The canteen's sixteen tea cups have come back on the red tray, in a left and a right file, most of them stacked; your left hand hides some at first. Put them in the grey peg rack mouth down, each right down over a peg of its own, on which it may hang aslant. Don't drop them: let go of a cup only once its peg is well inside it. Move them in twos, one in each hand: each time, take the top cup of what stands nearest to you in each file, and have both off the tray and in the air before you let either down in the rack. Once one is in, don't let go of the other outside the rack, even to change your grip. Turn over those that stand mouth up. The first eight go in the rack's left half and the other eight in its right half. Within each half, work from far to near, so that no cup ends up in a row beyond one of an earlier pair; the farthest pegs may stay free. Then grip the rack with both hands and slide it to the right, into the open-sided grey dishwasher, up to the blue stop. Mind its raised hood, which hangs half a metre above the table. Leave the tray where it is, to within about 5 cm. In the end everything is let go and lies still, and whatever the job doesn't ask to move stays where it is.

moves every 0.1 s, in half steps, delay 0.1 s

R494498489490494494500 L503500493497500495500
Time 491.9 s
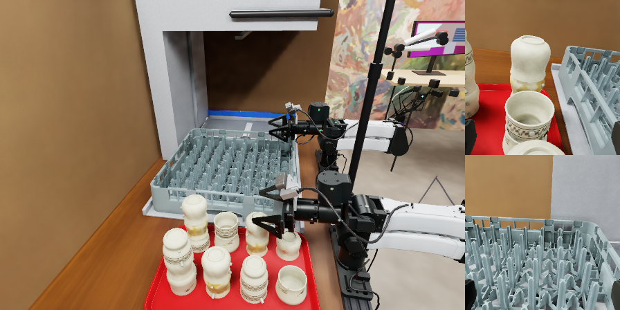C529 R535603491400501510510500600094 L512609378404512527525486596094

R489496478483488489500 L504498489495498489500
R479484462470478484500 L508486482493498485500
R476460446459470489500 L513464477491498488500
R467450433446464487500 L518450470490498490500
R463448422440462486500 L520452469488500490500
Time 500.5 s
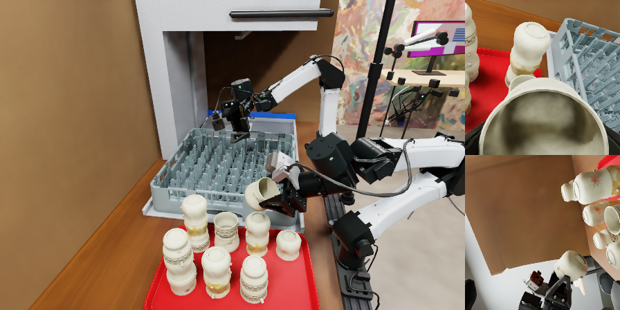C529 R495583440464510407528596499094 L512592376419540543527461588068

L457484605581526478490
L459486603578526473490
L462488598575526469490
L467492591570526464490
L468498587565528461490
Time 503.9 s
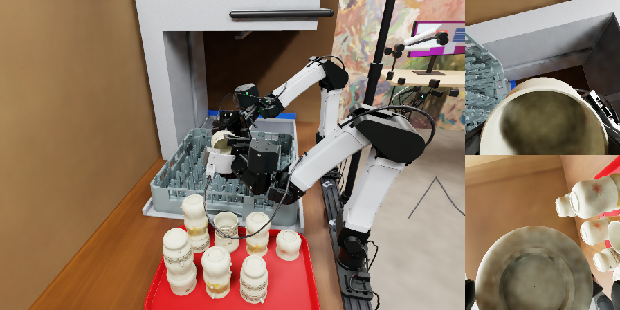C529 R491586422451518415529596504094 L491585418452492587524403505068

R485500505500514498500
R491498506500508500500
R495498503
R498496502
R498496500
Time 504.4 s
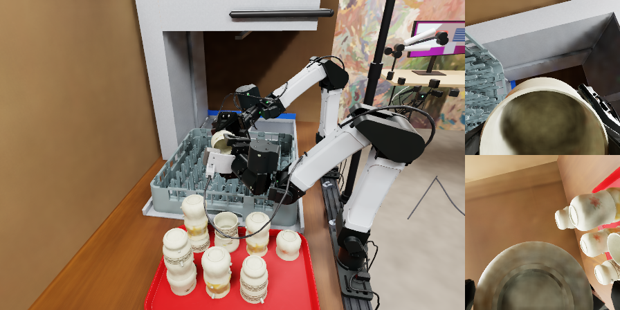C529 R490586422446519418529596503094 L491585418452492587524403505068

R500496500498500500460
R500496500498500500460
R502502500500500498460
R502504500500500498460
R502502500500500498460
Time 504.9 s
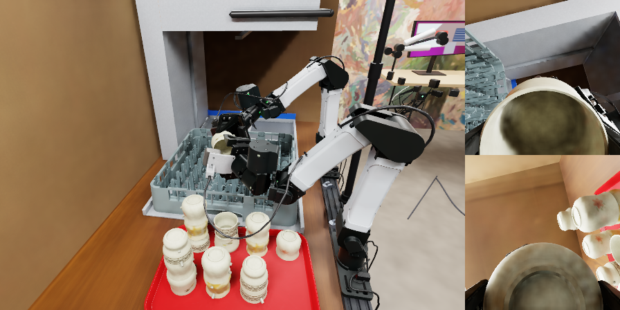C529 R489586422446518418528596503073 L491586418452493588523403505068

R502504500500500498460
hold
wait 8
L502498500500500500527
L502498500500500500527
L500498500500500500522
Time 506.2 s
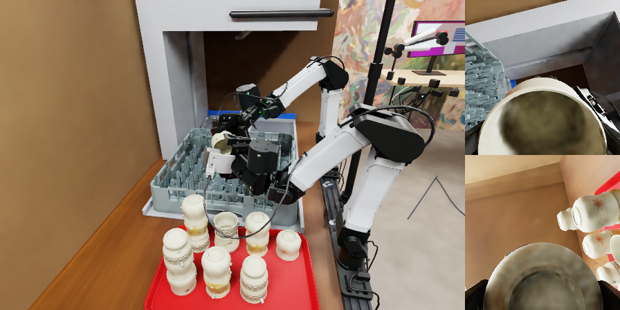C529 R490586422446518418530595502073 L491585418453492588525403505093

L502506500
R498498502 L502506500
R498498502 L502506500
R498498511 L503506493
R498498517500498502490 L503504485500504498500
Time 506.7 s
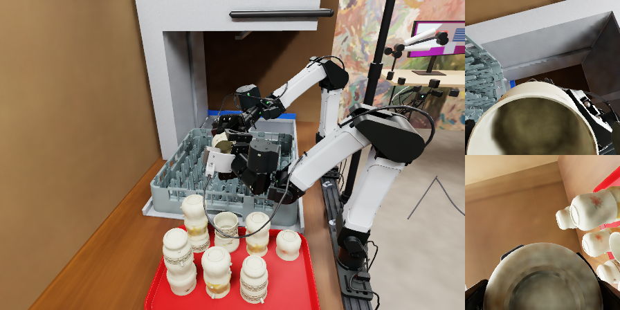C529 R490586422446519418530595502073 L491585418453492588525403505094

R498498529498494502490 L504504471500506498500
R499496541498492502490 L506504460498510498500
R492502549506492507490 L513510456499504488500
R492506547513492514490 L524514460499498478500
R485506542524490525490 L537524463498488464500
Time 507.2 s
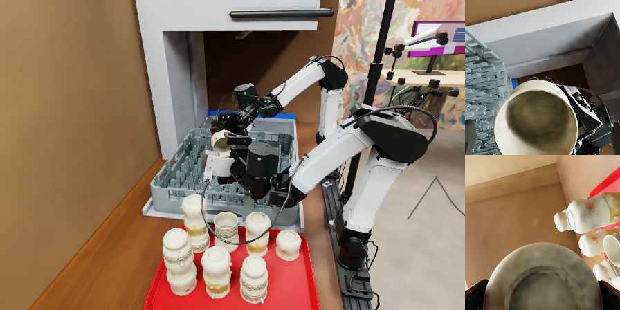C529 R489588429447521418531595504073 L491585413453495588521402505094

R474504542532490534490 L545538462498476455500
R462498543542490544490 L546550459496464452500
R456490544548488553490 L540556459491454451500
R451488546558486561490 L540564457485448450500
R445494549563486562490 L542570456479446451500
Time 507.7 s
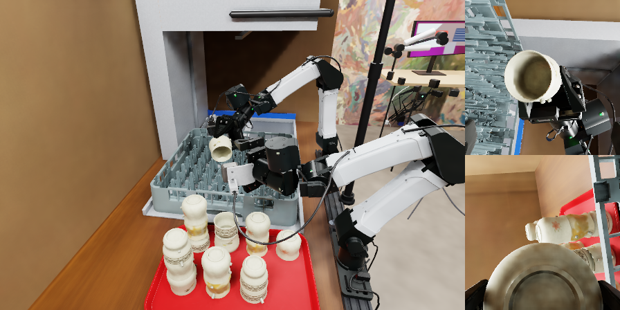C529 R485595437449534421517594530073 L504592407441519578484402512094

R440502552569482565490 L544576449470444455500
R436506555573480564490 L543574444465444461500
R435506557579476561490 L539566436454448469500
R433506560581474560490 L539554432445450475500
R433504560582470558490 L540554428437458481500
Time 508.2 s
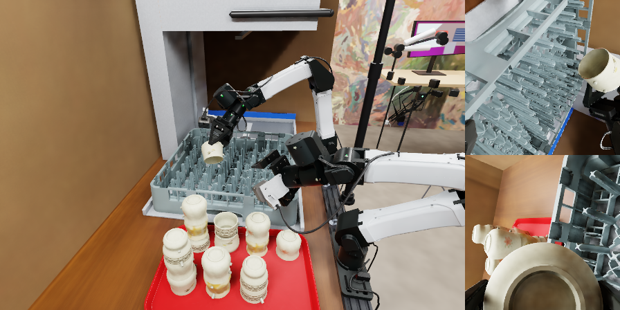C529 R477602445447553434487572568073 L522609399439560552449420532094

R435506561581468554490 L538552422432464486500
R438506563580466550490 L534550419427472493500
R440504562578466547490 L532548421426478498500
R445500559572466540490 L525544427427486502500
R449496556567468535490 L520538434431492505500
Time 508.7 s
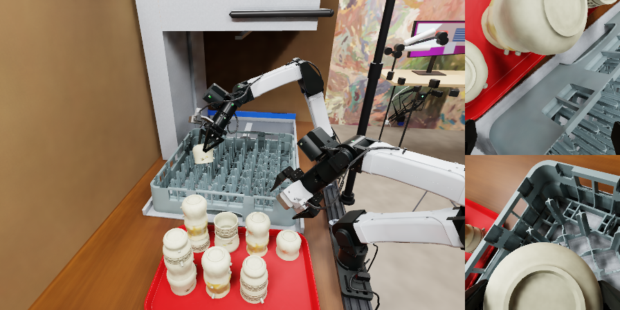C529 R469609453446569451458528586073 L536622386446583512439452563094

R456492551557472528490 L512528444442494508500
R461490545548476524490 L508522453453496510500
R469486535533484519490 L499514467470494511500
R475482526518492515490 L494512475481492508500
R481480518508496510490 L495512479487492505500
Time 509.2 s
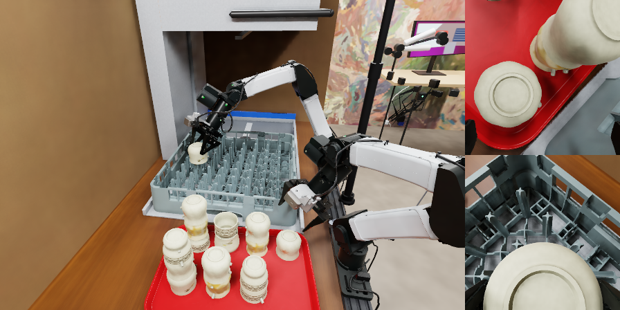C529 R465611458445575463444500583073 L538624381443582492442467574094

R483478514504500507490 L498512480488494503500
R483478514502500508490 L500514480488496503500
R485478514499500506490 L500514482488496501500
R488482511 L501514484490498500500
R493490506 L500510490494498499500
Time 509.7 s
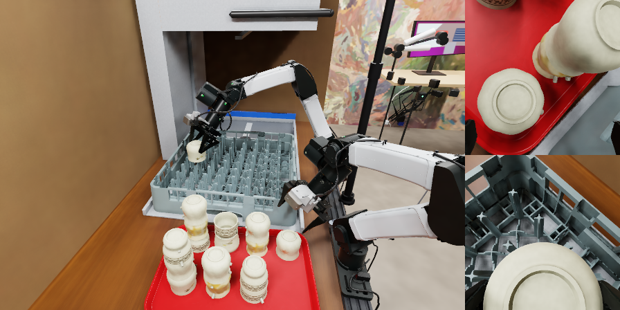C529 R463609461443574464444497582073 L538625379443581488441469574094

L501506494
R501502496 L501504496
R501500496
R501498496
R499496496
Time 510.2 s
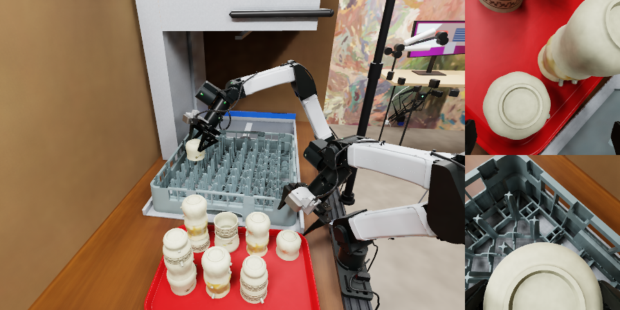C529 R462609461443574463443497582073 L538626378443581487441470575094

hold
hold
hold
hold
L499514496494496493500
L498526492486490485500
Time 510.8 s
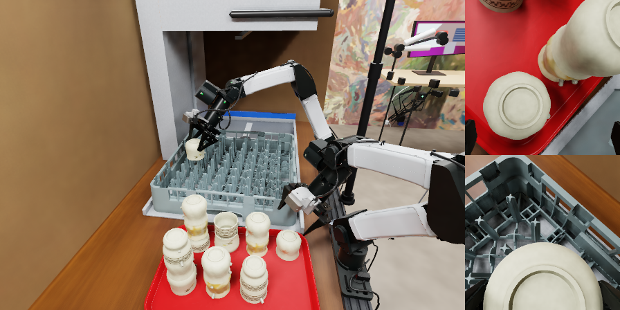C529 R462608460443573463443497582073 L538626378443581486440471575094

L497552486478482472500
L495570487477478462500
L497570488481480461500
L500562490486486464500
L502542498496492474500
